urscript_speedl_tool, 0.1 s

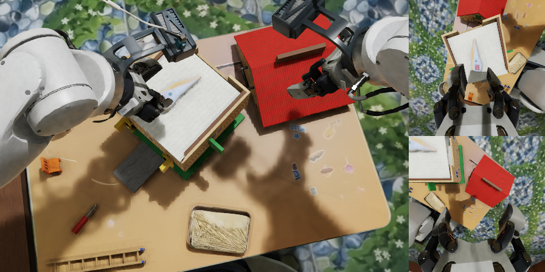R 167 716 293, -31 91 28, 68 0 74, 112. L -69 737 262, 43 86 27, 53 0 -85, 45. Camera 949, 0 97 25, 100 0 0

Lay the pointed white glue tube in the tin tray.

speedl(in_tool([0.000, 0.000, 0.000, 0.00, 0.00, 0.00]), a=5) # right
rq_move(30) # right
speedl(in_tool([-0.016, -0.007, 0.018, 0.02, -0.01, -0.01]), a=5) # left
rq_move(161) # left
